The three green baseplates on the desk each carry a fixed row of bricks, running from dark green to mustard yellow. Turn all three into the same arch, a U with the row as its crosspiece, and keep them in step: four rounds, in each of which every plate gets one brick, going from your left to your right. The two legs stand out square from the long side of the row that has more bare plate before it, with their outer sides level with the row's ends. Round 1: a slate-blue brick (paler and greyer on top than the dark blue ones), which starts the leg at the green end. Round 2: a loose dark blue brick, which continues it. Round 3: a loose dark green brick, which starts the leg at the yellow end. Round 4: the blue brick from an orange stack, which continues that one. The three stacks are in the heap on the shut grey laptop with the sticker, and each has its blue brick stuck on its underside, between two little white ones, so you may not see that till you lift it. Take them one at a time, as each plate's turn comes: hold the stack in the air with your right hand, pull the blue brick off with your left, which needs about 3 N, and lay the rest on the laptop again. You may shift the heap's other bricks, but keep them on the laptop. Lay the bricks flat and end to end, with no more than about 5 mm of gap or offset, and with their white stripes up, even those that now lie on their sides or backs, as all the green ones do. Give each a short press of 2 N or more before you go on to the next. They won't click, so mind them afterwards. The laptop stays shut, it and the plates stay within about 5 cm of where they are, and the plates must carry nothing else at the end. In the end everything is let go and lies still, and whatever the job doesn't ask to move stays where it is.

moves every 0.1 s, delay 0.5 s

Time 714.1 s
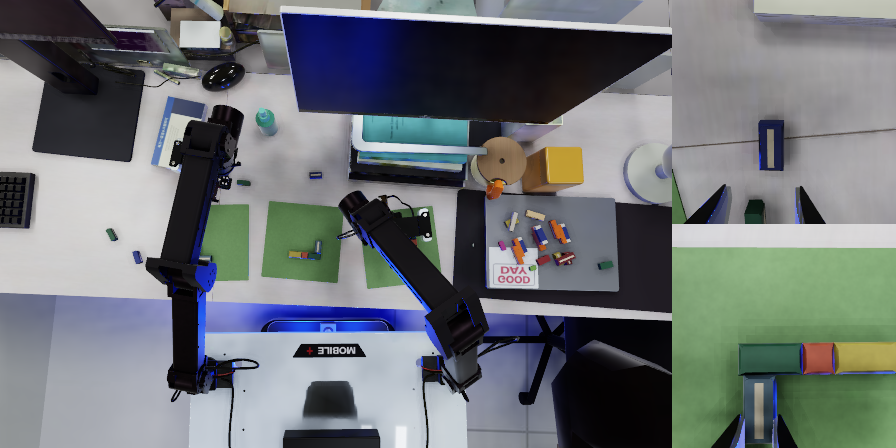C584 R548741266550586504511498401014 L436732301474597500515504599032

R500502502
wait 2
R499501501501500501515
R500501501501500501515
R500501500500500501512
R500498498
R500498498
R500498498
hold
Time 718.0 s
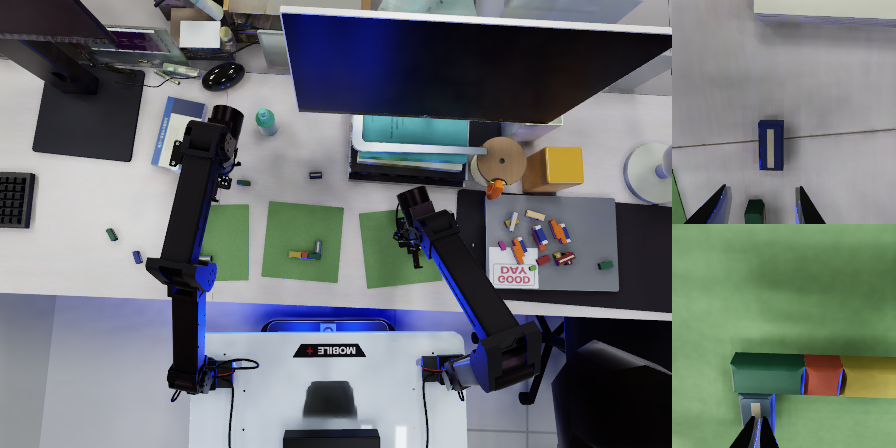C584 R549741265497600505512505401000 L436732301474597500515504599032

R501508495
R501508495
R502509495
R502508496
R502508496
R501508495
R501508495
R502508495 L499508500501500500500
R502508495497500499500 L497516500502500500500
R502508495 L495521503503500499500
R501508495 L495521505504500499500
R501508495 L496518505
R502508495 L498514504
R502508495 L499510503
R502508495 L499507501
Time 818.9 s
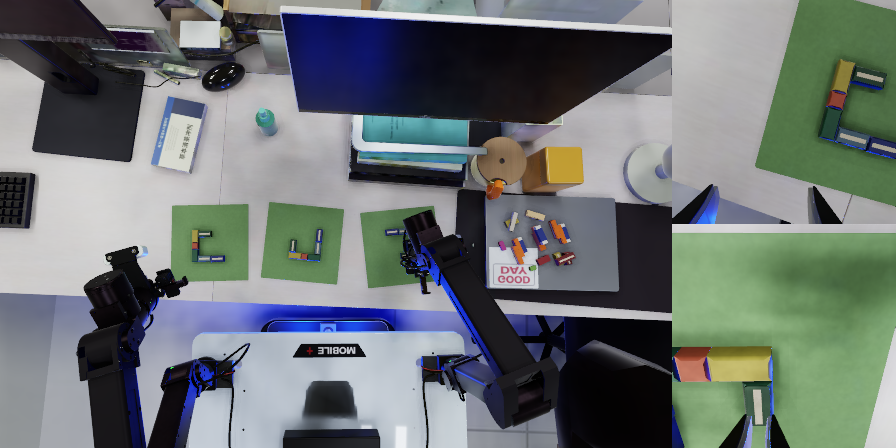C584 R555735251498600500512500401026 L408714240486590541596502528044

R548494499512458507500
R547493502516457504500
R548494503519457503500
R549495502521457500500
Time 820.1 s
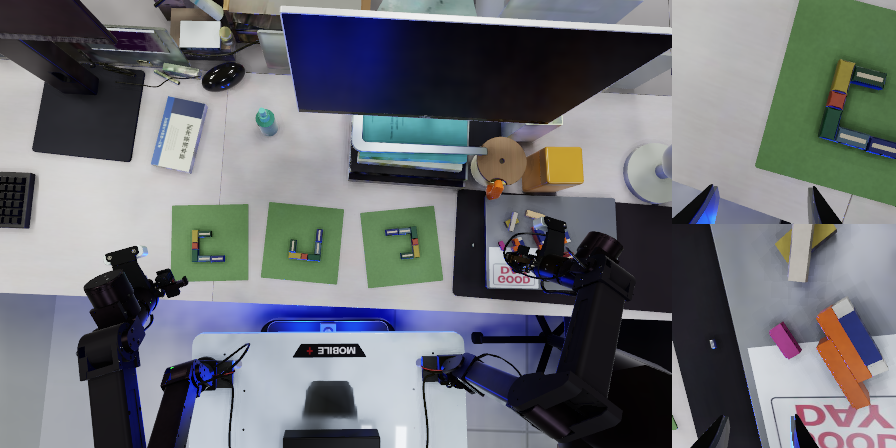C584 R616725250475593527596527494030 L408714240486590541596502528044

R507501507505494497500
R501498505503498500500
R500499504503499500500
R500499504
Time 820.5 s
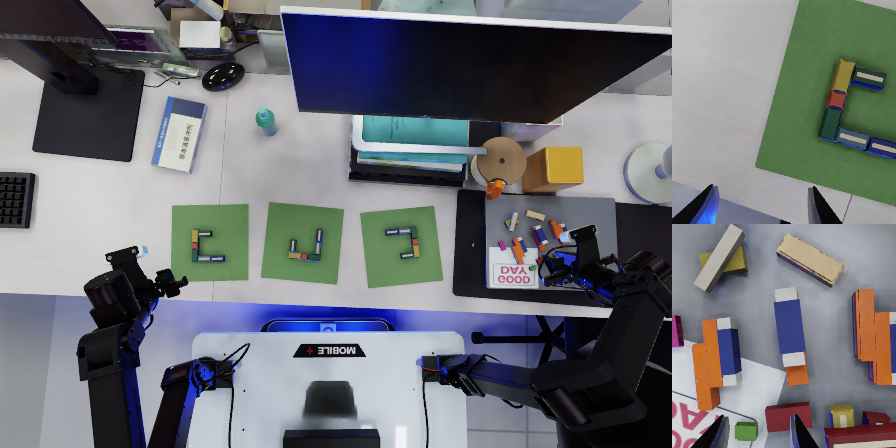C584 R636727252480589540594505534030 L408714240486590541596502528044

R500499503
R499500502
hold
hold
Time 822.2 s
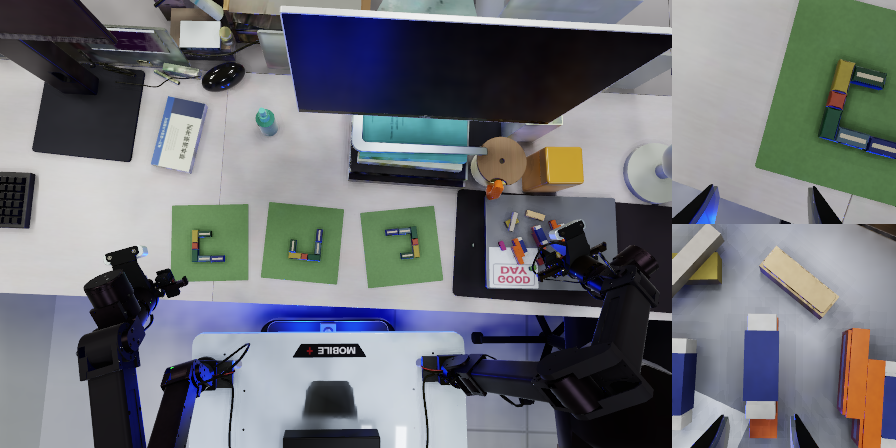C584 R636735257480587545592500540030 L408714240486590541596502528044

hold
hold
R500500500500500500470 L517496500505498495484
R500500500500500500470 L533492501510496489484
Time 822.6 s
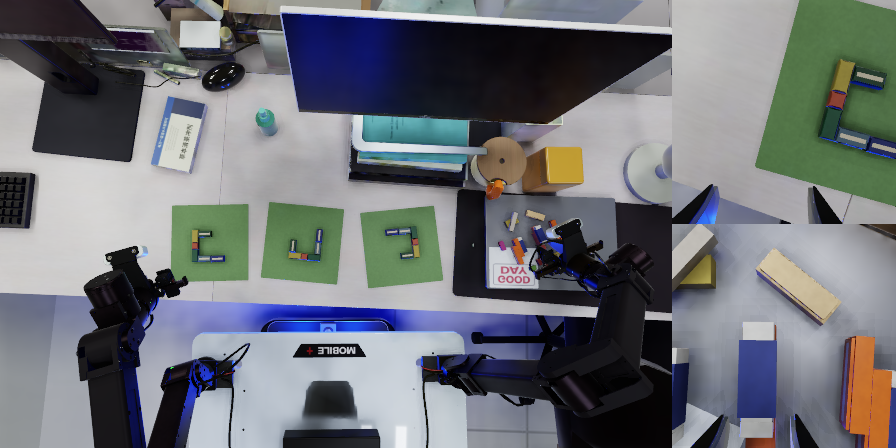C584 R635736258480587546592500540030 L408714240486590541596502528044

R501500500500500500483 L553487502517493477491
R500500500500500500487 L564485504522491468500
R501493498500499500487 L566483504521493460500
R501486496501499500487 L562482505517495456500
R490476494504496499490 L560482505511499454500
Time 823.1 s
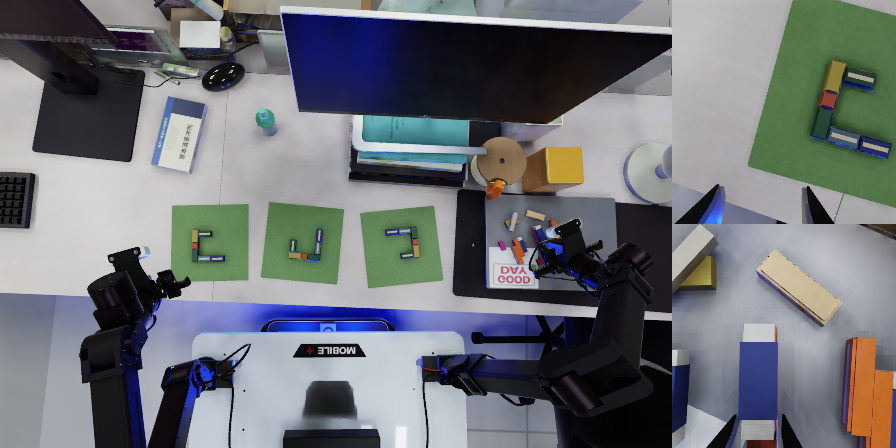C584 R635736258480587546592500540016 L412713240488589544596498529034

R478467494508492497490 L561481504508503453500
R454467497513485496490 L560480504503508454500
R438471499516481496490 L559479503500512454500
R429476501520477496490 L561478502495516456500
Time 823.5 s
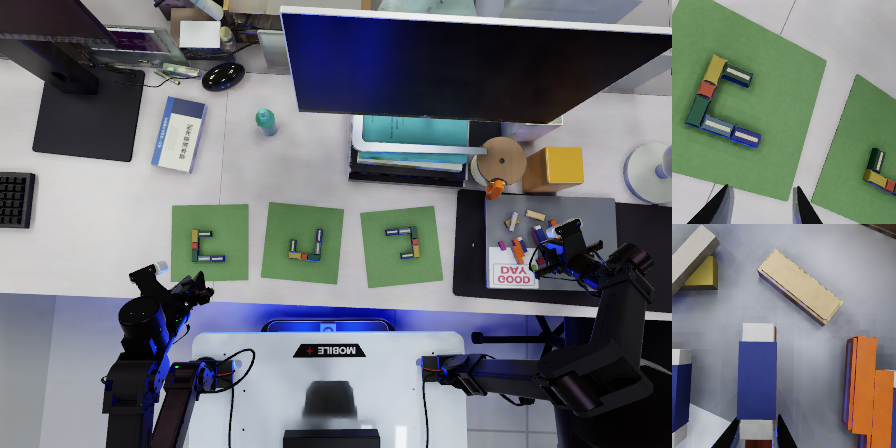C584 R636735257480587545592501539014 L437707240521571567581449530029

R430478503523475495490 L562476500492520458500
R430480503525473496490 L564475501490523463500
R430479504526471497490 L564475500488524467500
R429479503527469498490 L553479501491519476500
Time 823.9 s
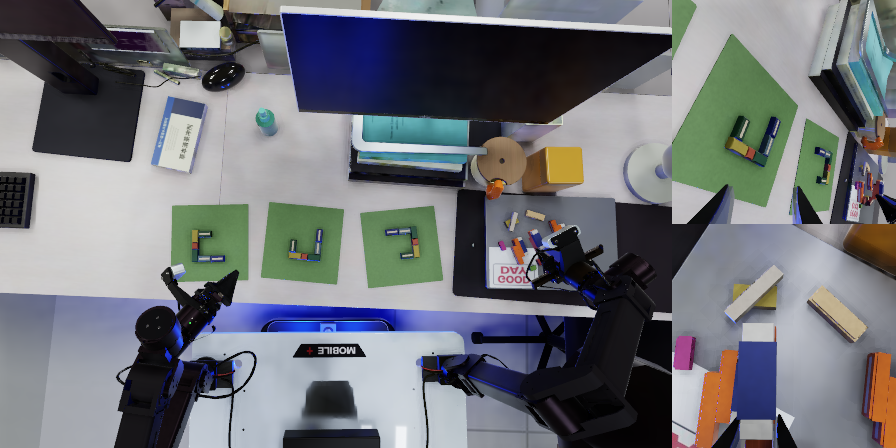C584 R621725255476582552585492552014 L458703242559546566541412524029

R429479502528468499490 L540481502495515483500
R429479501529468501490 L521486501499508490500
R429478501529467503490 L508490499501504495500
R429477501529467504490 L502493498502501498500
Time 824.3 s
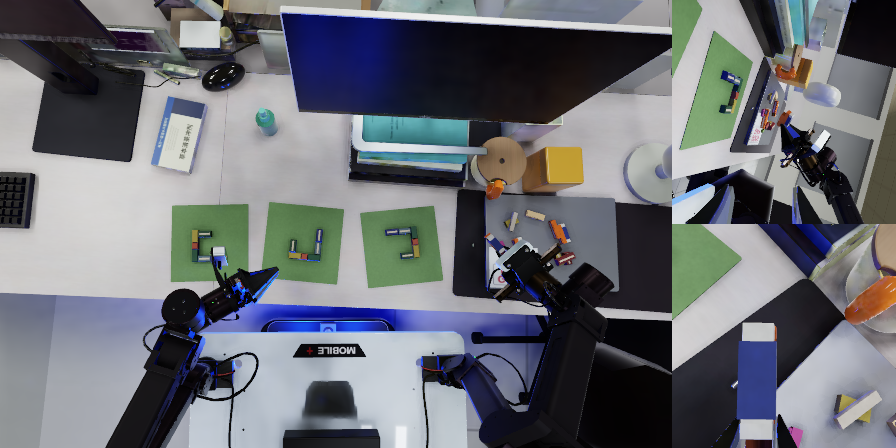C584 R594718254460566563564471571014 L482699242589521541506406535029

R429477500529467505490 L501496498
R429477499528468506490 L501496499
R429477499526469508490 L500496499
R430477499524471508490 L500497499
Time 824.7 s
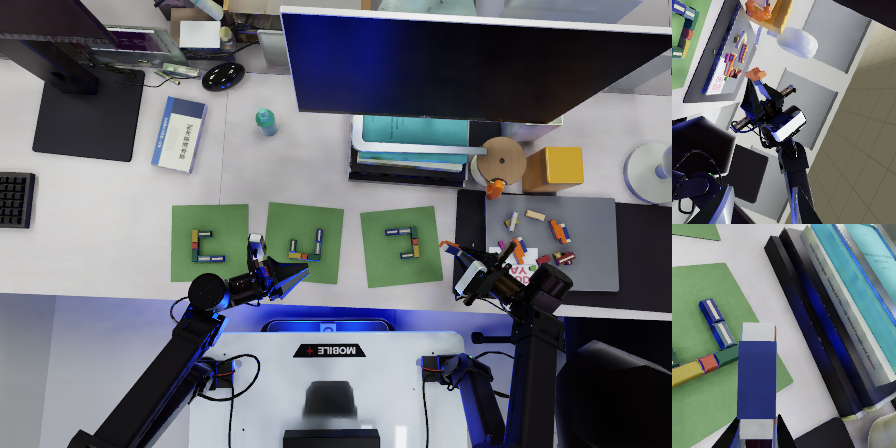C584 R567712254434544560534446577014 L492695244595510530497408540029

R431477499524472509490 L500498499
R431476500522475509490
R431475499521477509490
R444479499516483507490
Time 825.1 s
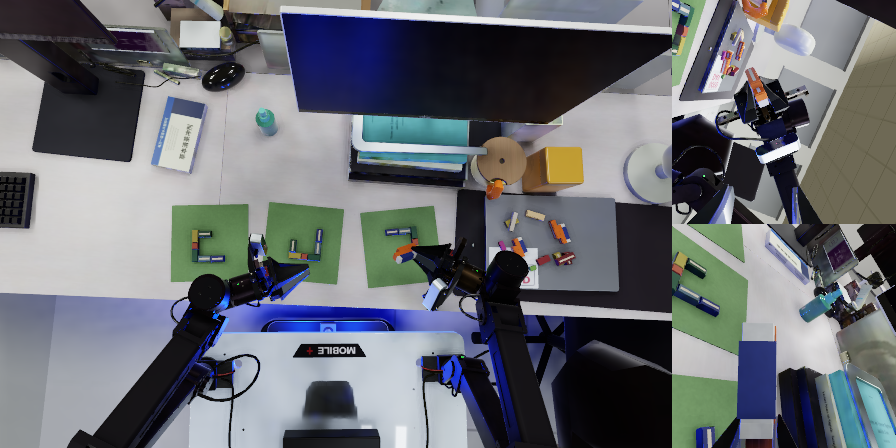C584 R542706253412525541510426566014 L492695243595509530497408540029

R459485500511489505490
R479491501506496503490
R492495502503499502490
R499496503
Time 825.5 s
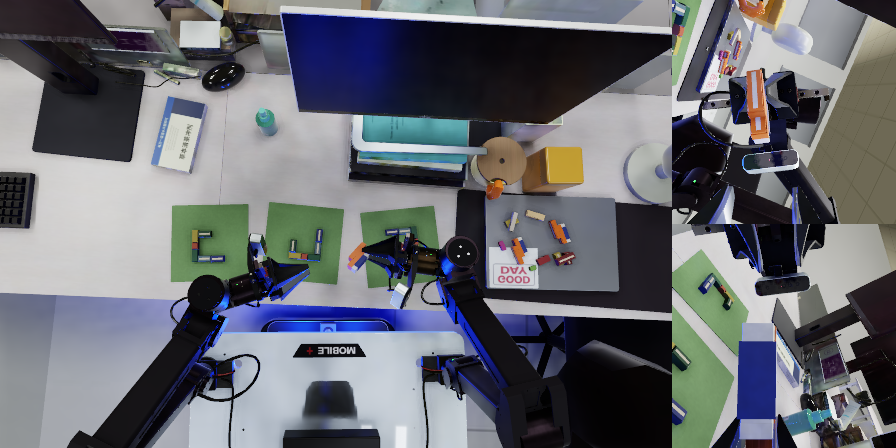C584 R515700252401508510498412547014 L492694243595509530496408539029

R500497503
R500497503
R500497503
R500498502
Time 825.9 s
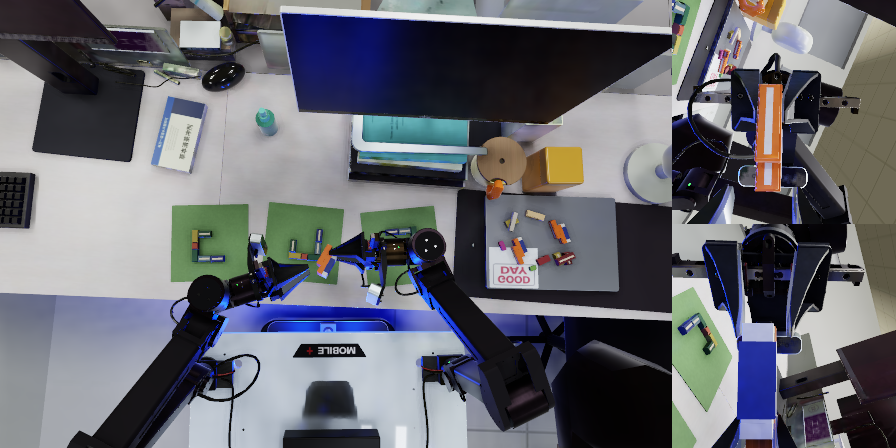C584 R501696251400502496497407536014 L492694243595508529496408539029

hold
hold
hold
L507499503501502500500
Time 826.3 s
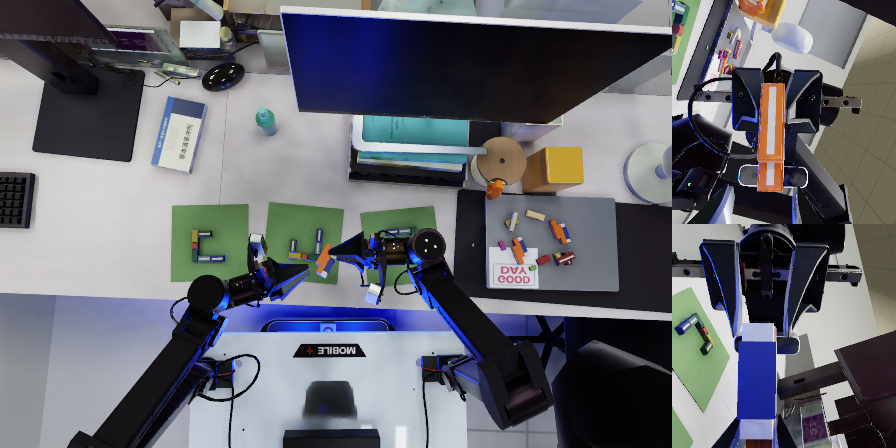C584 R501696251400501496497406535014 L492694243595508529496408539029

L513498505502503501500
L517497506502502501500
L518498507
L515501507
L512500507
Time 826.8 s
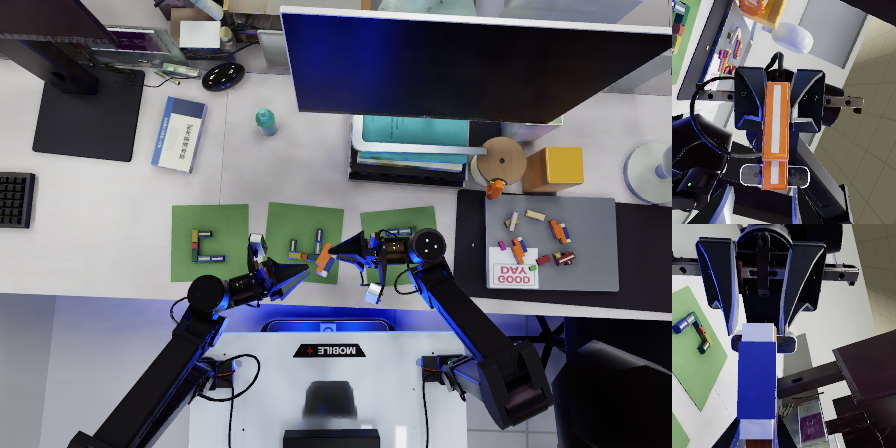C584 R501696252400501496498406535014 L493694243595508529496408539029

L507499505
L505499504
L502499504
L501499503
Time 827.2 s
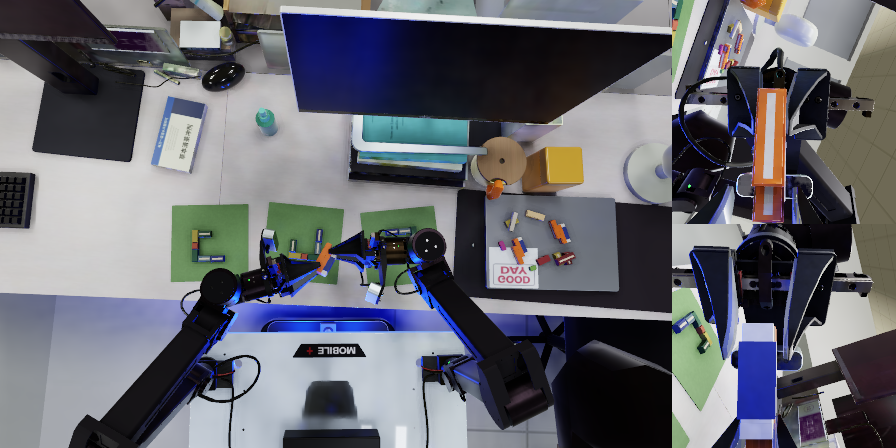C584 R501695252400501496498406535014 L499694245596509526499407538029

L500499503
L500499503
L500499503
L500499502
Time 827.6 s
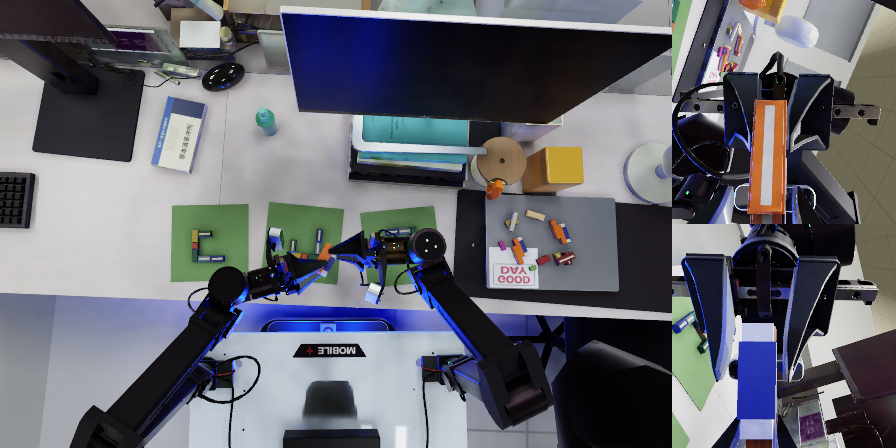C584 R501695252400501496498406535014 L501694245596509526499407537029

hold
hold
L500500500500500500495
L500500500500500500495
L500500500500500500495
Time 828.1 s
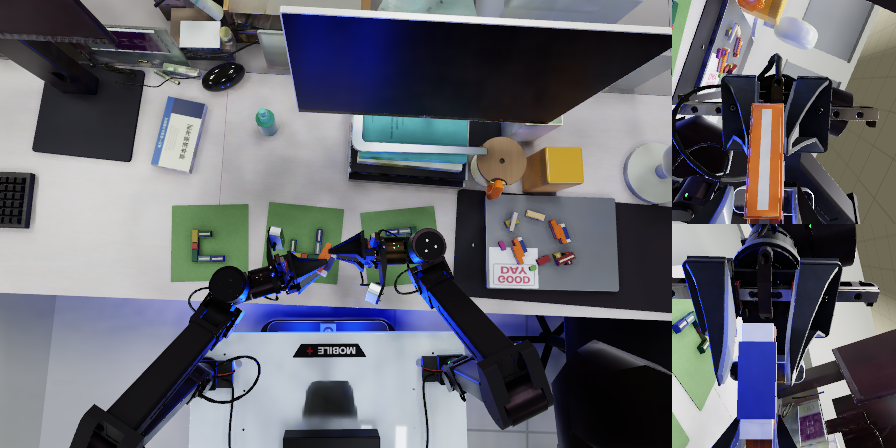C584 R501695252400501496498406535014 L501694246596509527498407537029

L500500500500500500495
L500500500500500500495
L500500500500500500495
L500500500500500500495
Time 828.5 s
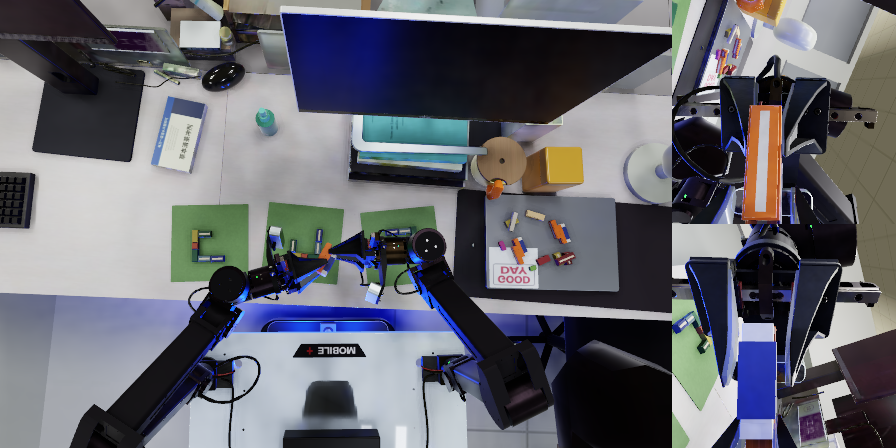C584 R501695252400501496498406535014 L501694246596509527498407537025

L500500500500500500495
L500500500500500500495
L500501500500501500495
L500501500500501500495
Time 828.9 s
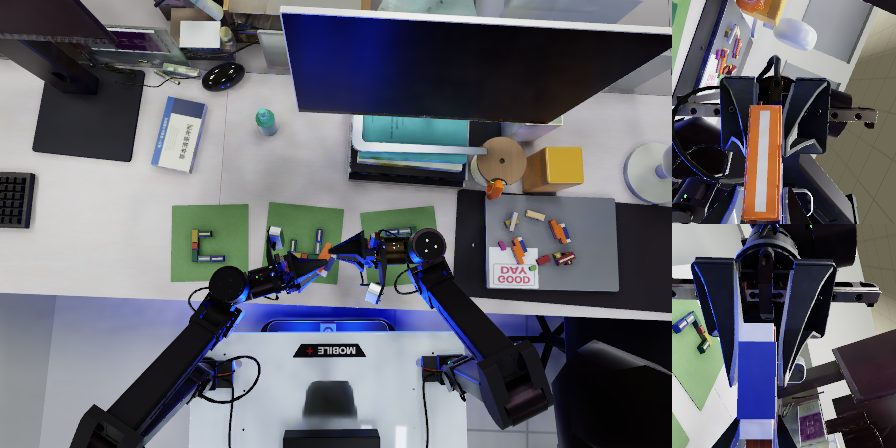C584 R501695252400501496498406535014 L501694246596509527498407537019

L500501499500501500495
L501500498500501500509
L502500498
L504500497
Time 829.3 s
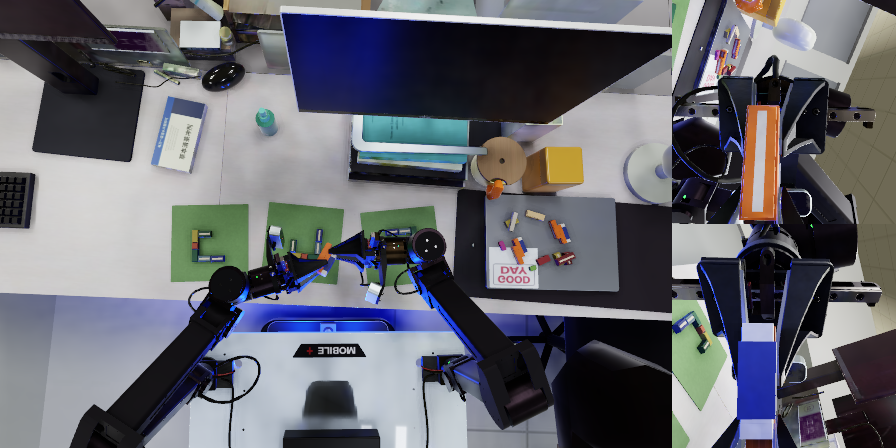C584 R501696252400501496498406535014 L501694246596509527498407537015

L507499496
L509498495
L511498493
L514497490
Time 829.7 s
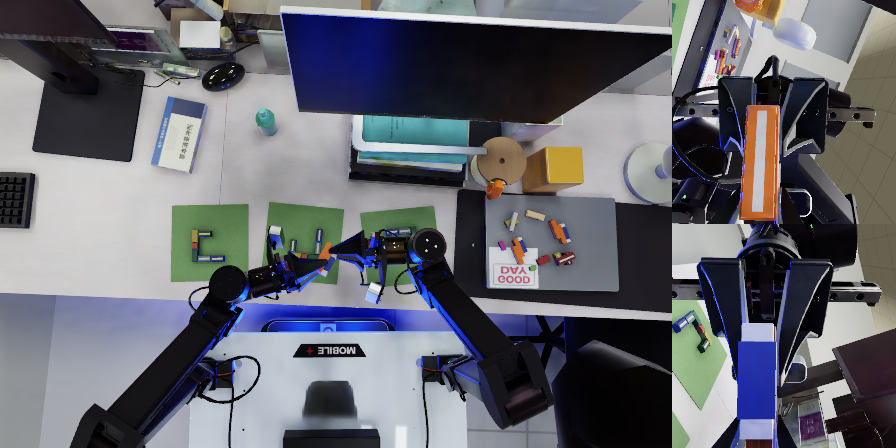C584 R501696252400501496498406535014 L502694246596509527498407537015

R498500499 L514497490
L513498492
R502500501 L506499498
R502500501 L502499501
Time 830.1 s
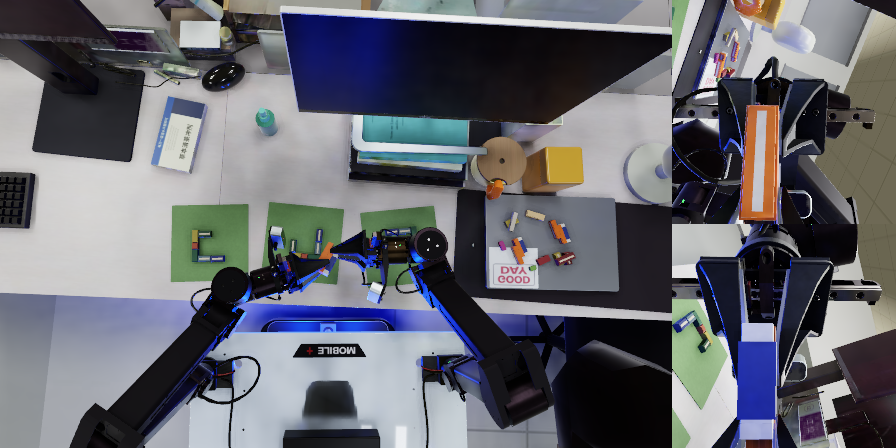C584 R502696252400501496498406535014 L503694246595509529498407537015

L500500502
hold
hold
hold
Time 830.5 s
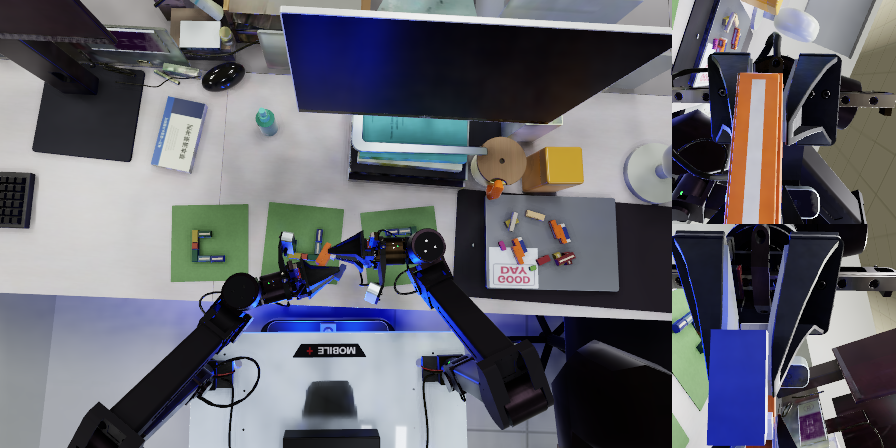C584 R501696252400501497498406535014 L508693243596509525499407537015

hold
hold
hold
hold
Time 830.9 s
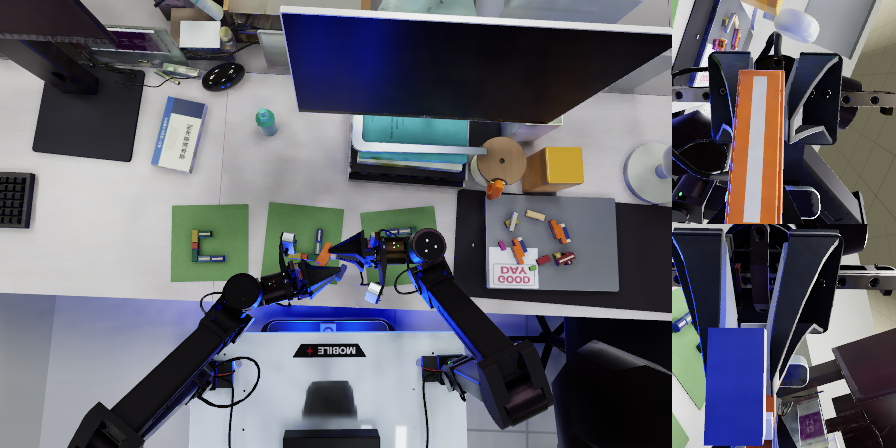C584 R501695252400501496498406535014 L508693243596509526499407537015

R500501499 L496496491
L492493483
L489491475
L487493473
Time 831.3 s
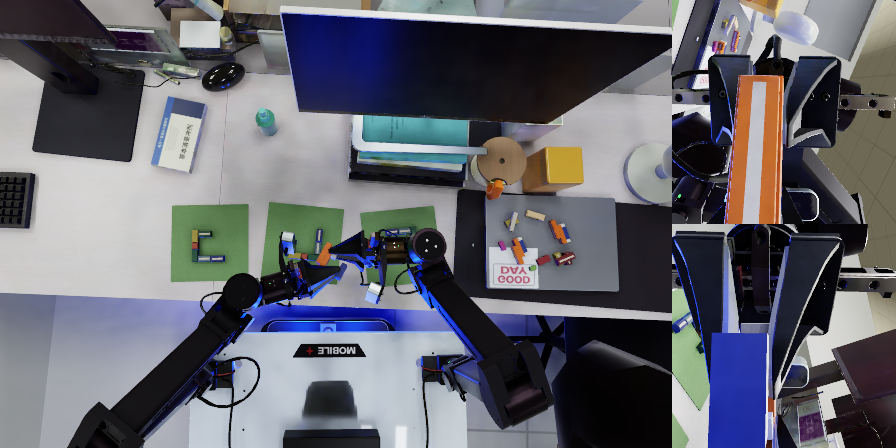C584 R501695252400501496498406534014 L508693243596509526499407537015

L480501484496496504500
L474511496492493507500
R517503500496504499490 L464525511483485514500
R534506501493508498490 L458534519476479520500
R555507502488515496490 L457537521473475524500
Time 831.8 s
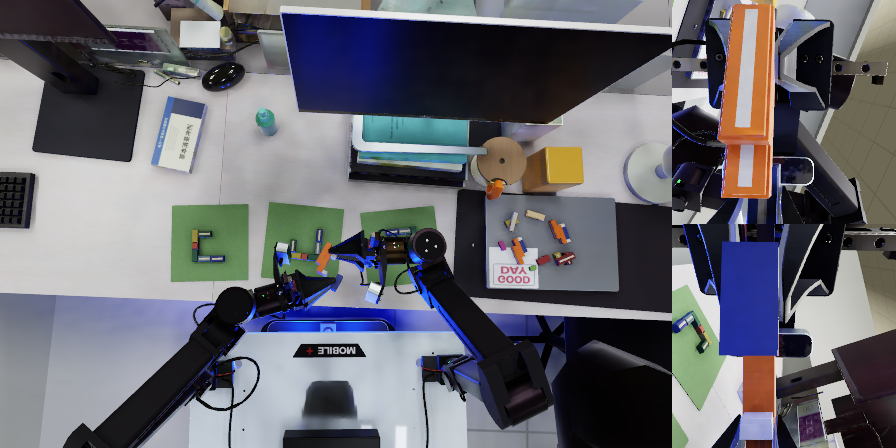C584 R501695252400501496498406534014 L505689236596508526498407536015

R566509501485519496490 L458536520474474526500
R572512501481523496490 L459534518475475528500
R572514501479525496490 L459533517476475529500
R572515500478527497490 L459533515477475530500
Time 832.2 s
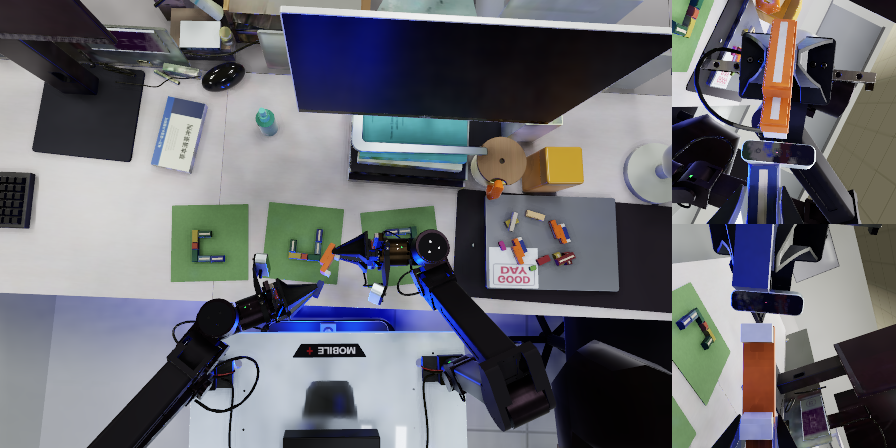C584 R507697252400502502498408538014 L492693237588526538504414551015

R572517499476528498490 L459532514478475531500
R572517499475530500490 L458530514479477533500
R572516499475531501490 L457529513480478534500
R572515499475533502490 L455528513481480536500
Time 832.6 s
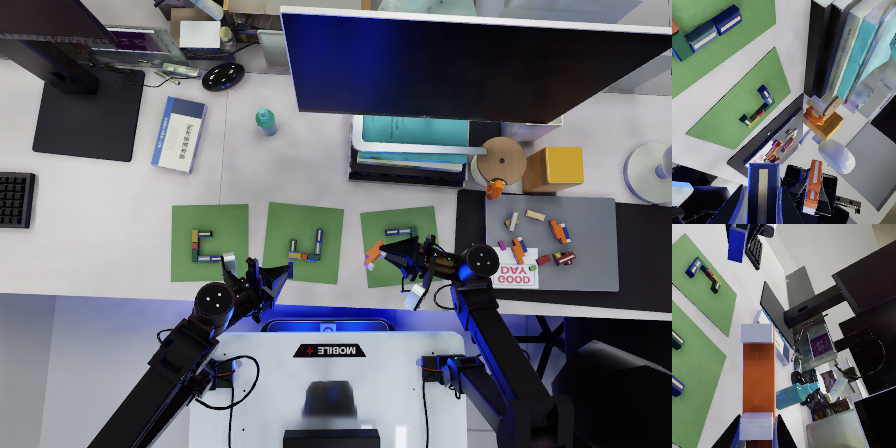C584 R531700254404509527506415553014 L480702244563560549508432573015

R573515499475534503490 L454528513481482537500
R573515499476535504490 L451528513482485539500
R573515500476536505490 L449528513482487540500
R574515499477536507490 L445530515483491541500
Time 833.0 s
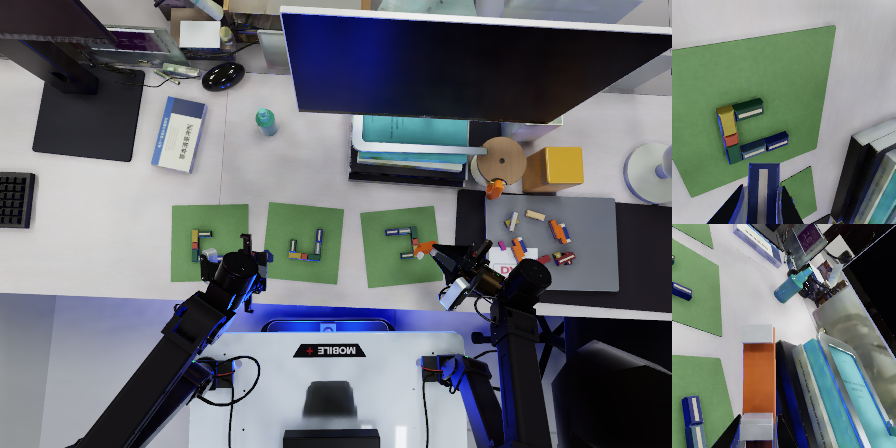C584 R563705255425526561533435569014 L465714252514591539506460591015

R575514500478537508490 L443533517483493541500
R575514499479537509490 L456526511487497530500
R575513499481537509490 L471518505491499520500
R575513499482536510490 L486505501496501510500
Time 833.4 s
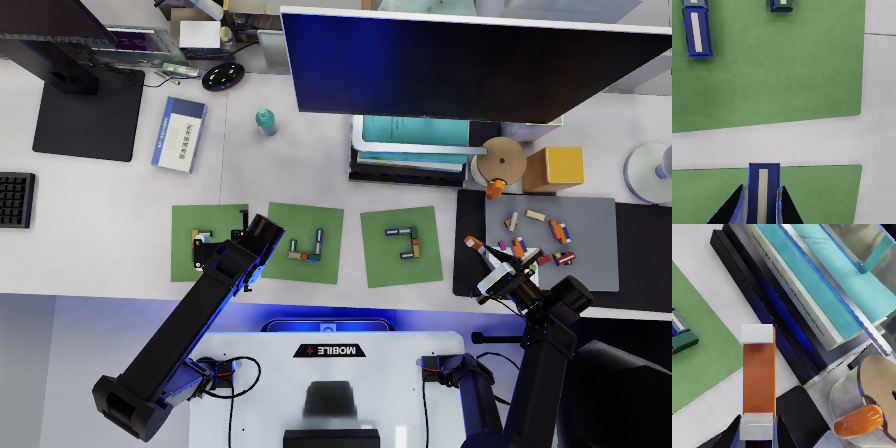C584 R588710256452543576561454564014 L452723258470594519501480598015

R575513499483535510490 L491500498497501506500
R575513499485533510490 L494496497498500503500
R574513498486532509490 L494496497498500503500
R573515497487529509490 L494497496498500503500
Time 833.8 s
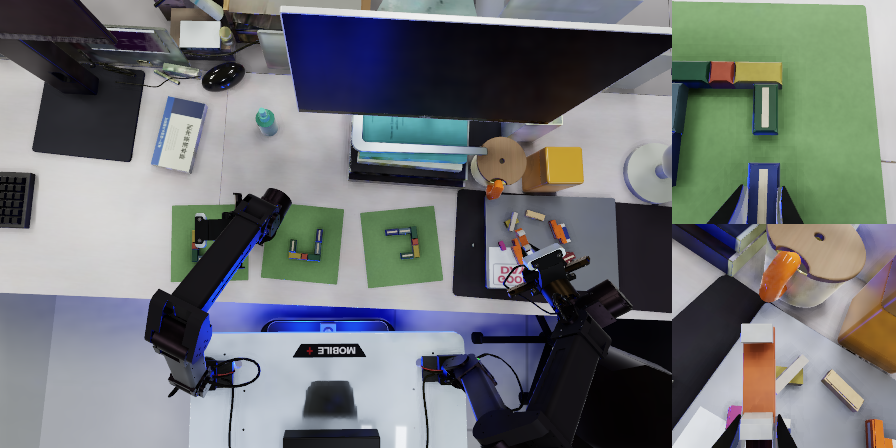C584 R621717256488565575591477534014 L436737266433574500498498600015

R572517497488527508490 L494497495498500503500
R555520496491521507490 L496498496498500502500
R537520497494515505490 L497498498
R517511499497508503490
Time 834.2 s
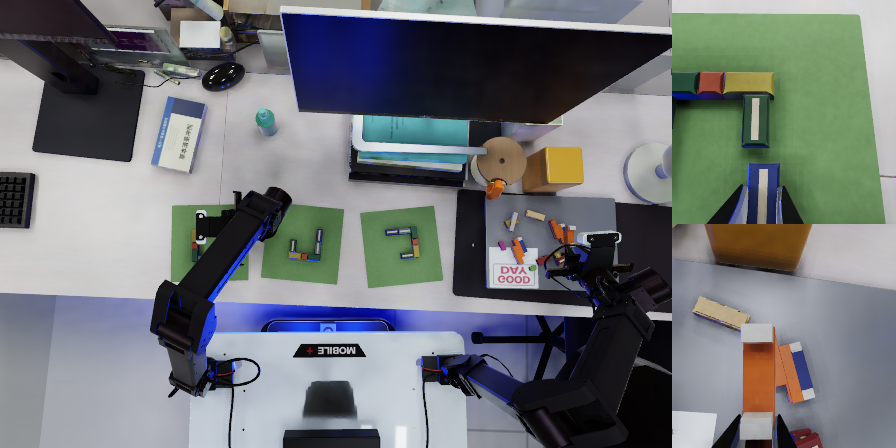C584 R646721257507578563599489502014 L435737266431573500498498600015

R506502499499504501490
R501497500
R501497500
R501497500
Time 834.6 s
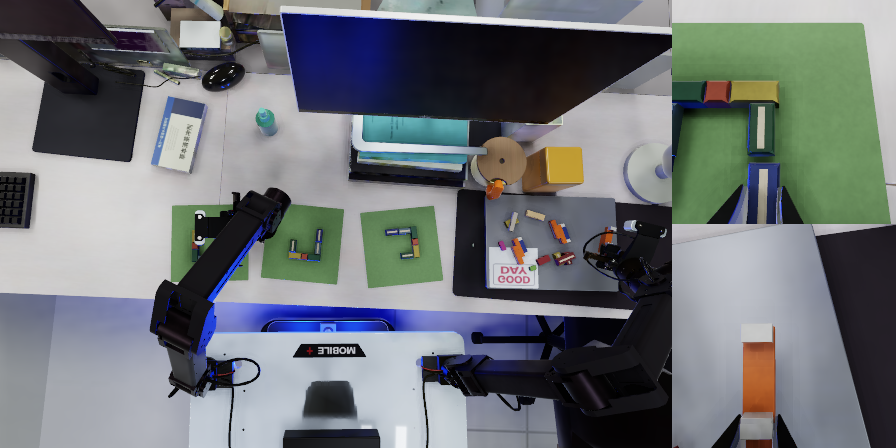C584 R672730256517587546596496472014 L434737265430571499498500600015

R501497500
R501498500
R501498500
hold
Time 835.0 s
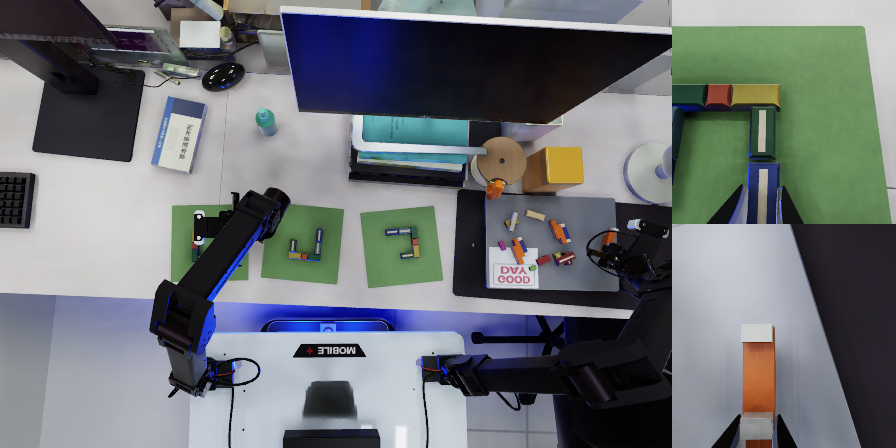C584 R673731256518588544595497469014 L433737265430571498498500600015

hold
R500506500501501501490 L501507499500500500490
R499512500502502503490 L502515498501499499490
R499515500502501503490 L502514500501499499487
R499516501 L502510501501499499487
R499512502 L498506500500500499487
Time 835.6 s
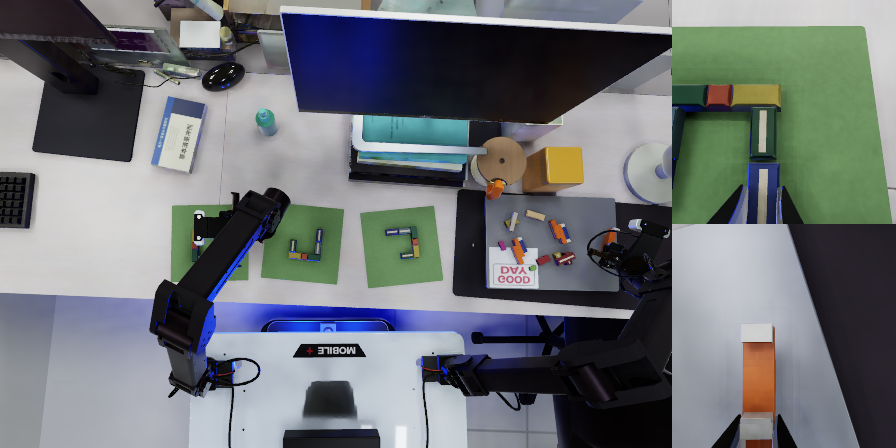C584 R674731256518588544595497469014 L433737265430571498498500600015

R499509502 L495505500
R498506502 L496505500
R498505502 L499506501
R498504502 L501505501
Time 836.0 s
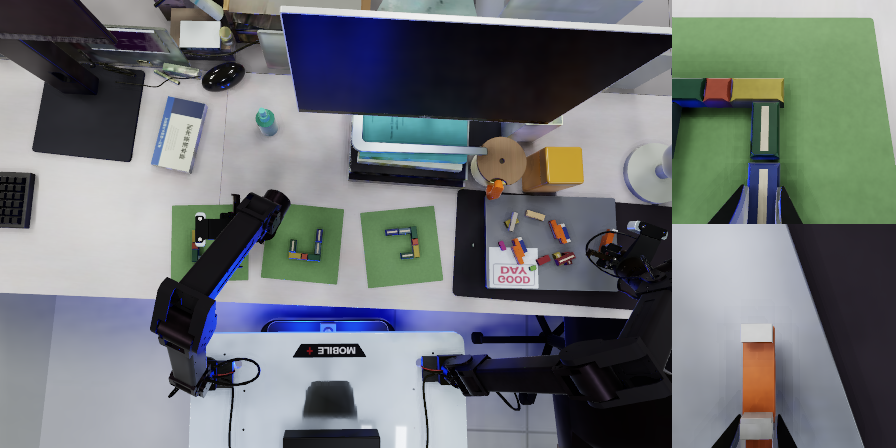C584 R674734255517588545594498467014 L433739265430571499498500600014

R498504502 L501505501
R498504502 L501505501
R498504502 L502505501
R498503501 L502505501
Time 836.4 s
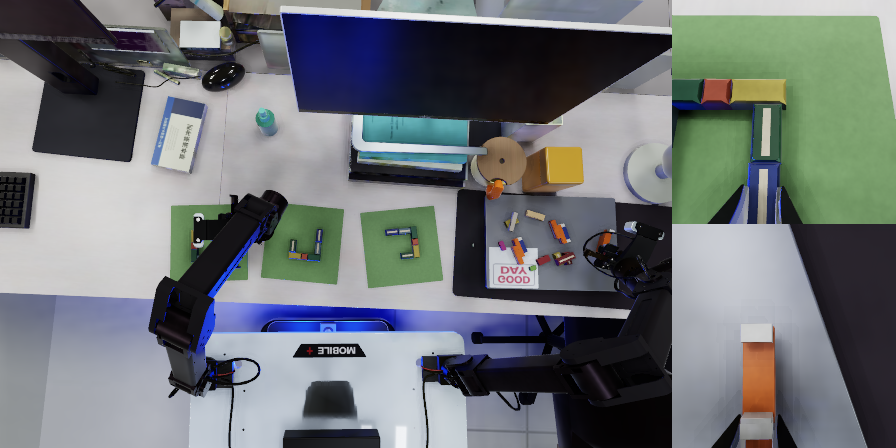C584 R674736255517588545594498467014 L432741264430571498497500600014

R499501501 L502505501
L502505501
L502504501
L501504500
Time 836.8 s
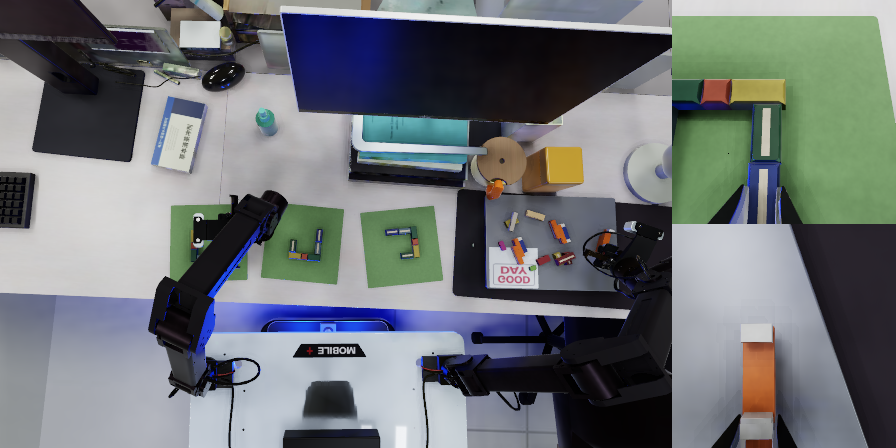C584 R674736256517587545594499467014 L432741264429571499498499600014

L501504500
L501503500
L501503500
L501503499
L501503500
L501503500
L501503499
L501503499
L501503500
R499501500500500500514 L501503500500499499515
R499501500500501500514 L501503499500499499515
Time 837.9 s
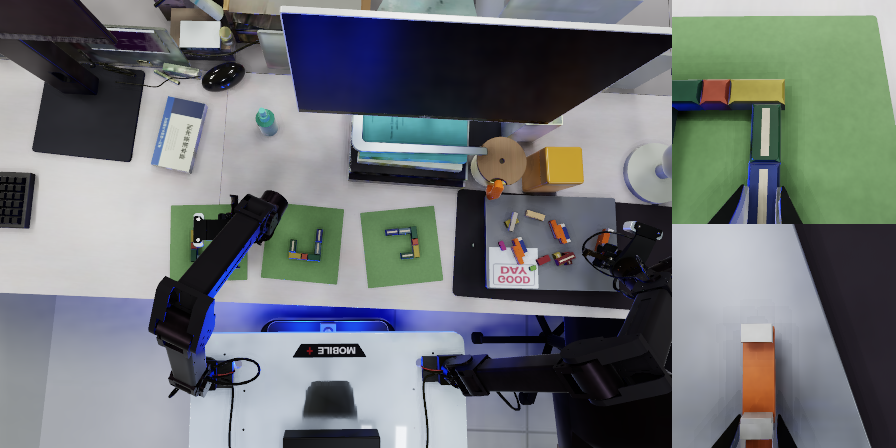C584 R674736256516587546594499467014 L432741264429571499498500600014

R500501500500501500511 L501503499500499499512
R502498499 L500498499
R503498499
R503498499
R502498499
R501484500 L500491499
R501469500 L500484499
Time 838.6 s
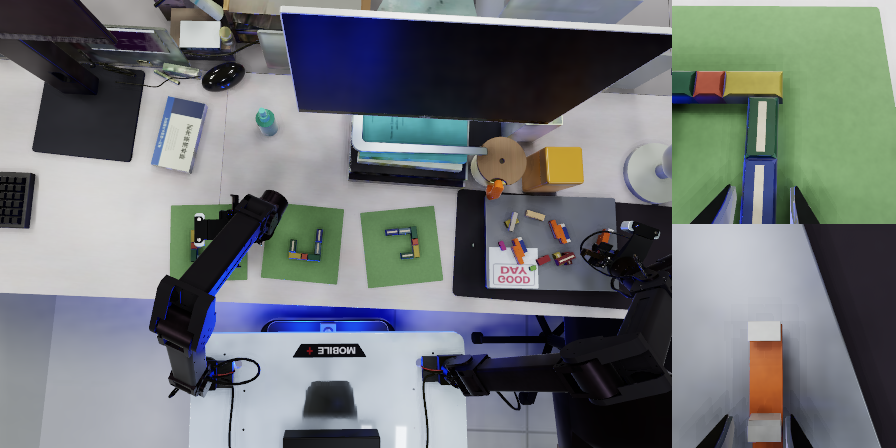C584 R673737256515588546594500467026 L432742265430572499498499600027

R500473500 L498481500501501486500
R499487499 L498480501503503471500
R498499498 L498489503505504463500
R498500498 L501500504505505461500
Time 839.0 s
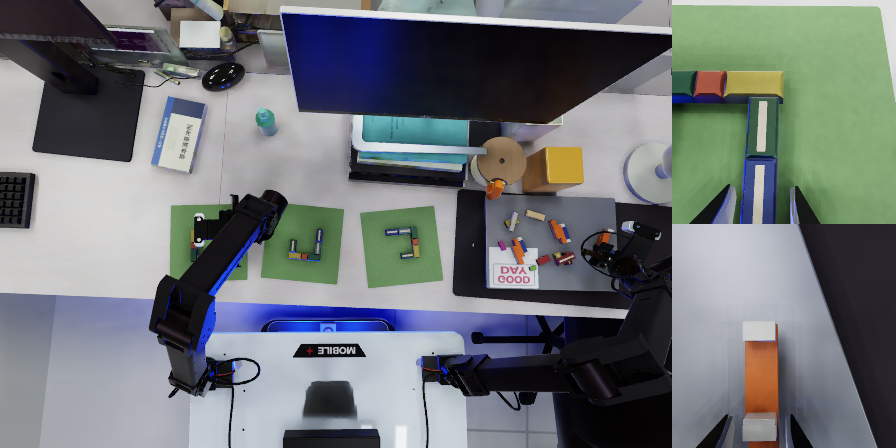C584 R673736256516588546594500467026 L432742265431572498497500600028

R499500499 L503503503504506461500
L503499504505506460500
L503496504504505475500
L504497504503504490500
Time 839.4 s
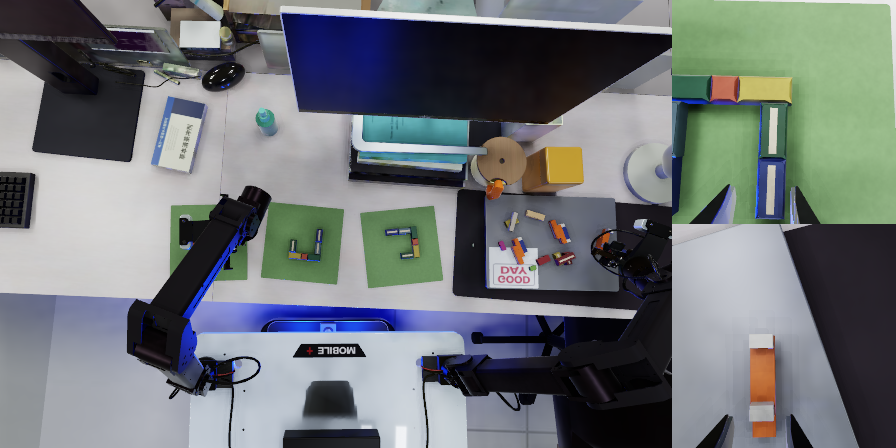C584 R674729256517587546594500466026 L431736264456590500495497600028

L504498502502503499500
L500498502
L499497502
L499497502
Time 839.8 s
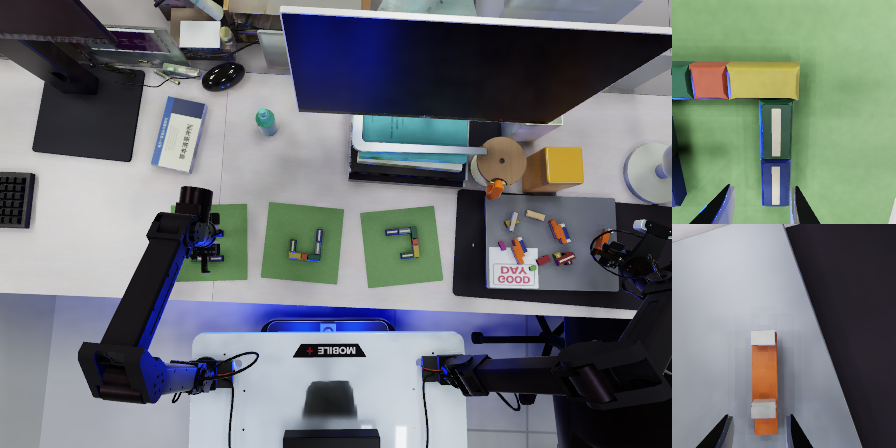C584 R674729256516587546594500466026 L431738263497600503496497600028

L499498502
L499499501
hold
hold
